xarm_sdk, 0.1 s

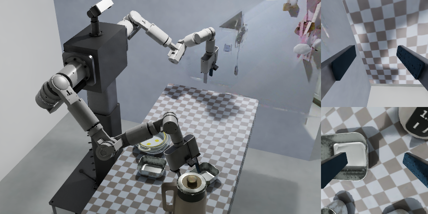R 587 -290 73, 35 -3 -94, -49 -86 -15, 94. L 473 461 161, -2 16 -99, -19 -97 -15, 69. Camera 872 -1471 1280, -28 78 -56, 94 34 0
right.set_servo_cartesian([586.9, -289.8, 72.5, -171.1, -18.4, -32.2])
right.set_gripper_position(850)
left.set_servo_cartesian([473.3, 460.9, 161.0, -171.1, 2.8, -10.8])
left.set_gripper_position(628)

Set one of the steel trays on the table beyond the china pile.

right.set_servo_cartesian([596.0, -281.5, 71.5, -170.2, -19.7, -33.6])
left.set_gripper_position(635)
